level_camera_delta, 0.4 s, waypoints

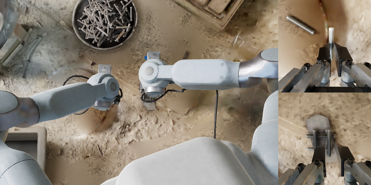R 46 1384 249, 0 100 -1, 100 0 -3, 16. L -114 1392 212, -2 100 0, 100 2 -2, 8. Camera 1438, 0 98 18, 100 0 0

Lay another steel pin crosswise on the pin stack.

R518497554501486500501 L558481506501436498492
